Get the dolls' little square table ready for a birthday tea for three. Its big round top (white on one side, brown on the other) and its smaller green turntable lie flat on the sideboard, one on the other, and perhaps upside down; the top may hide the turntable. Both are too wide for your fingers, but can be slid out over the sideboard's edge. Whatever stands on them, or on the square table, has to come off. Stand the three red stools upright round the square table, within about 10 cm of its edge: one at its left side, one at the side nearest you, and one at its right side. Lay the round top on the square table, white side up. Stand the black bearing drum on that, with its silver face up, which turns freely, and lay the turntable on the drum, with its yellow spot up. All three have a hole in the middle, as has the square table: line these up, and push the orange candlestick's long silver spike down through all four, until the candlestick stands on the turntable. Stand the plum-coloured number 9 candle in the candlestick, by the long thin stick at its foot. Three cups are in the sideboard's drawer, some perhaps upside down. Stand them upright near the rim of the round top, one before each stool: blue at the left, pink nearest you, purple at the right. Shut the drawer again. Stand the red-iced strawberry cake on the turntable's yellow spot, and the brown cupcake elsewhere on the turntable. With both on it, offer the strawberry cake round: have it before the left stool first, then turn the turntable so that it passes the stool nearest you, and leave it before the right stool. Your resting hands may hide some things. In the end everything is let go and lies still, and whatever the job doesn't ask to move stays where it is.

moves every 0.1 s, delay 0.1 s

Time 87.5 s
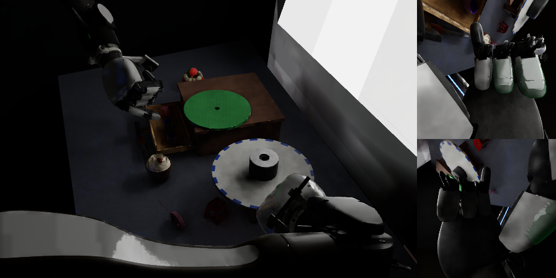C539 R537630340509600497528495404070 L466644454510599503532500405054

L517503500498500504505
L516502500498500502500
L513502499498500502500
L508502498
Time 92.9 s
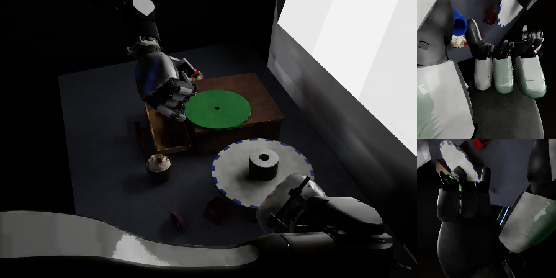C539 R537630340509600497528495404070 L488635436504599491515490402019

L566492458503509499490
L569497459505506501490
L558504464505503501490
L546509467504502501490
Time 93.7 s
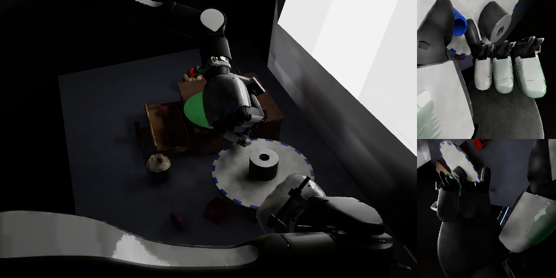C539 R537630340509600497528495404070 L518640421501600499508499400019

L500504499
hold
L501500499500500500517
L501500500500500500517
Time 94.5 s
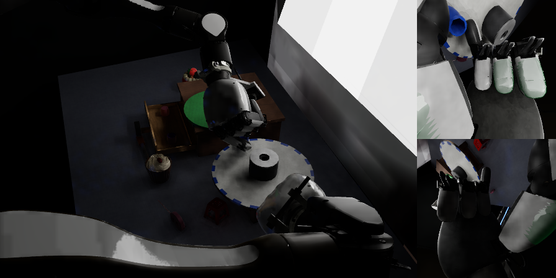C539 R537630340509600497528495404070 L518641421500600499508499400025

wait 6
L500495500
L500489500
L497479503500499499505
L494472506500498499505
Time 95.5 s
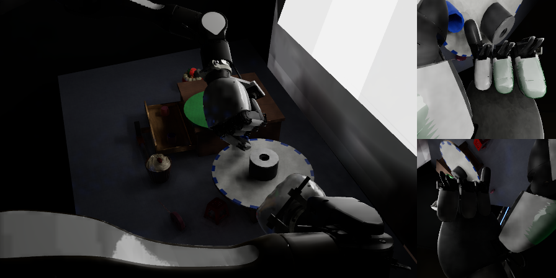C539 R537630340509600497528495404070 L517637420499600499508499400026

L481475515500496499514
L470481522500494498514
L455496530500491499519
L445508537501489499516
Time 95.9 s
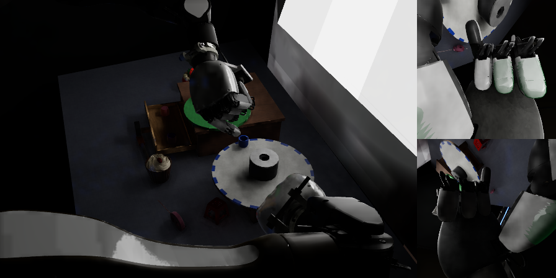C539 R537630340509600497528495404070 L508631423501600498514498401036

L439519540501488501521
L436525540501488501517
L444528537501488502514
L450529534502489503510
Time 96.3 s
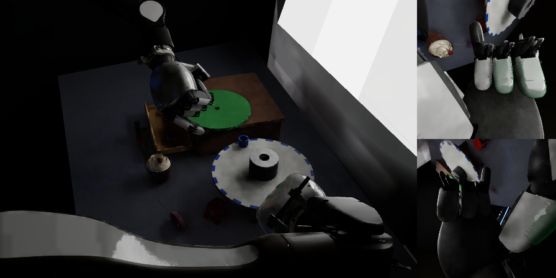C539 R537630340509600497528495404070 L487639434503600498526497403051

L466523526502492503507
L476518518502494504506
L489510510501497502505
L495504504
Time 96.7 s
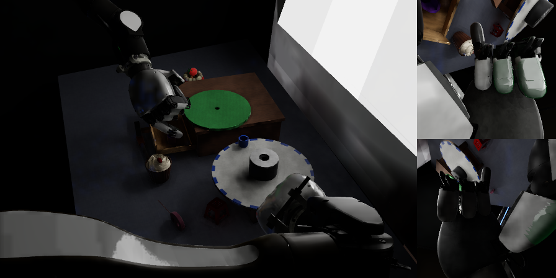C539 R537630340509600497528495404070 L478646441500600499533499406055

L498501503
L499500502
L499499502
hold
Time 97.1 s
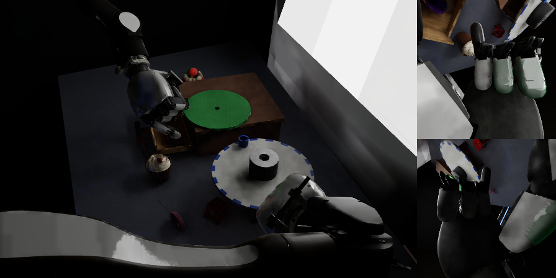C539 R537630340509600497528495404070 L477646441500600499534499406055

hold
hold
hold
L500503500500500500485
L500505500501500500485
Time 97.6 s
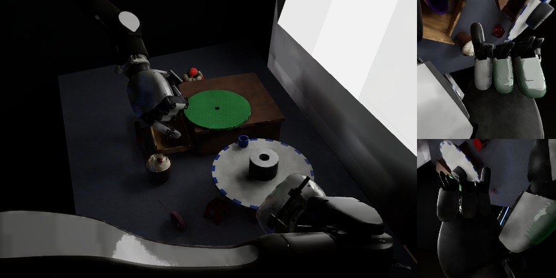C539 R537630340509600497528495404070 L477646441501600499534499406054

L499511500501500500475
L499515499500500500480
L498513499499500502489
L499512499
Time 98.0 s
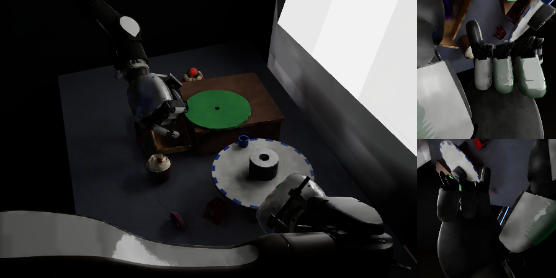C539 R537630340509600497528495404070 L477650442501600500534500406029

L500511499
L499511499
L499511499
L500509499
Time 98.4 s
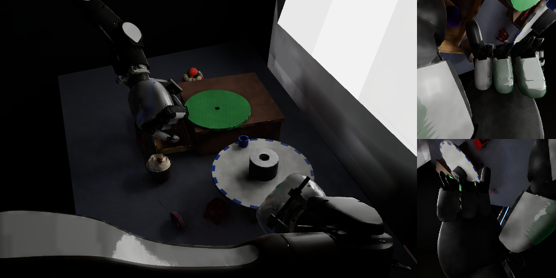C539 R537630340509600497528495404070 L477654442501600500534500406029

L499509498
L499509498
L499507498
L500504498
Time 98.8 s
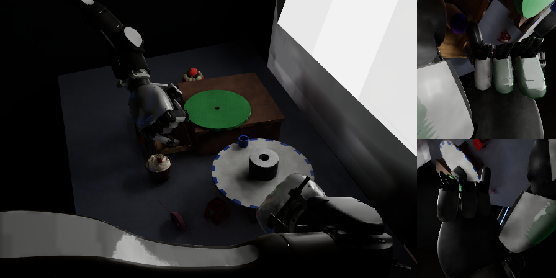C539 R537630340509600497528495404070 L477656442500600500534500406029

L500502499
L500501499500500500481
L500501499500500500481
L500501499500500500488
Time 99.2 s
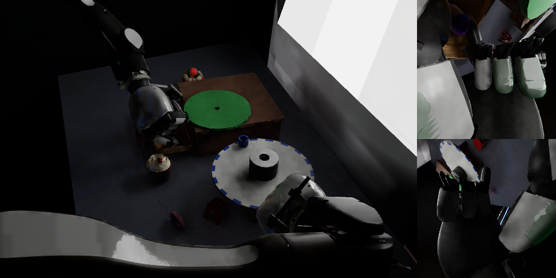C539 R537630340509600497528495404070 L477656442500600500534500406019

L500501499500500500494
L500501499500500500494
L500501499500500500494
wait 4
L500496499
L500491499
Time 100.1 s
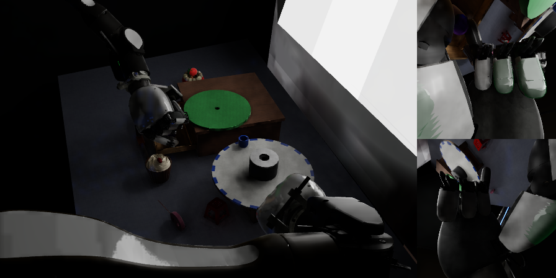C539 R537630340509600497528495404070 L477656441500600500534500406019

L503478498499499498490
L507467497498498496490
L518458489496495491490
L527454482494493487490
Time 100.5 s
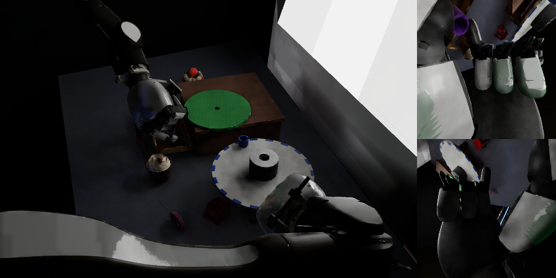C539 R537630340509600497528495404070 L480646437506600496537495407019

L536457469491490487490
L541463461489488487490
L545471454490489490490
L544478447491490496490
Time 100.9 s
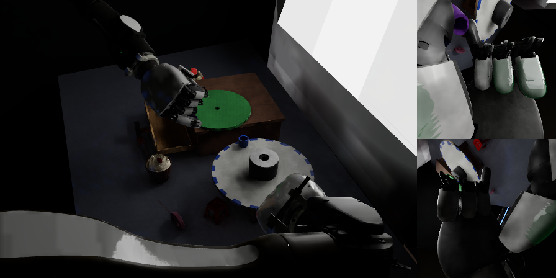C539 R537630340509600497528495404070 L496633425522597488551478417019

L547482444494492498490
L549484442495492500490
L550488441498493502490
L549491440500494505490
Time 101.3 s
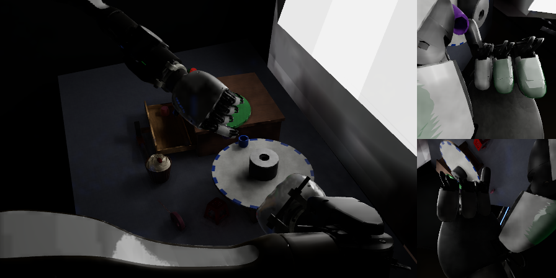C539 R537630340509600497528495404070 L515629408522597488562477425019

L546495441503495507490
L543498441503494510490
L537503445503494512490
L534507450505494511490
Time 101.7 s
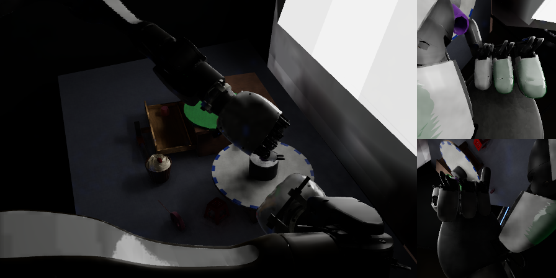C539 R537630340509600497528495404070 L529630394511599496571489430019

L523515460503494509490
L515520468503496507490
L507520480501498504490
L503521490
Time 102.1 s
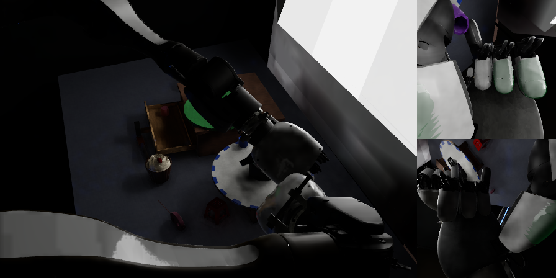C539 R537630340509600497528495404070 L535638382500600500576500435019

L502514497
L502507501
L503501502
L503499502
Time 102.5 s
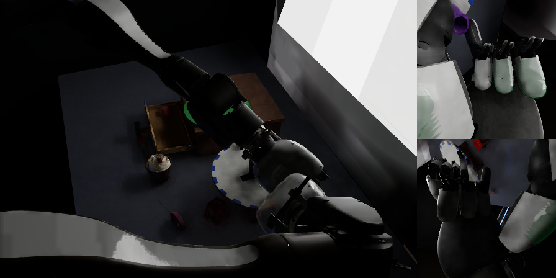C539 R537630340509600497528495404070 L536641381500600499576500435019

L502499502500499500517
L502499502500500500517
L502498502500500500510
L501498502500499500507
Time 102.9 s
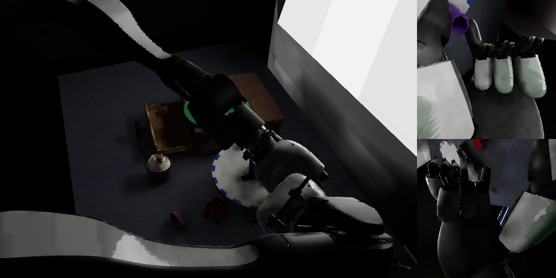C539 R537630340509600497528495404070 L536641381500600500576500435024

L501498502500499499506
L501499501500500499505
L501499501
hold
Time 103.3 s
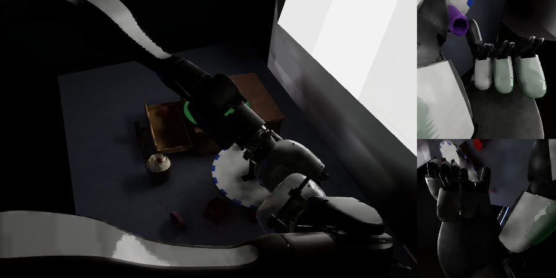C539 R537630340509600497528495404070 L536641381500600500576500435025

hold
hold
hold
hold
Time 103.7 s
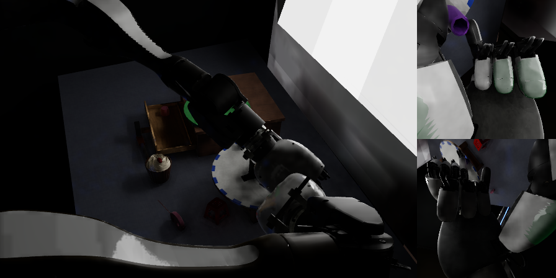C539 R537630340509600497528495404070 L536641382500600500576500435026

hold
L500495500
L500489500
L497480501500501499500
L494473501499502499500
L485474509497505497505
L477477517494506496505
